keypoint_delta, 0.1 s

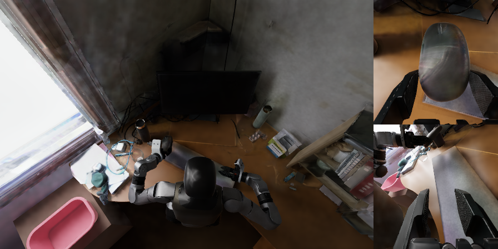R 200 1025 277, -88 27 39, 47 56 68, 33. L -102 1050 411, 34 62 70, 94 -29 -20, 63. Camera 1164, 1 88 47, 100 -2 0

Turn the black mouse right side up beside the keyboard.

R513491460527553530532522518 L479520507440543503455506484
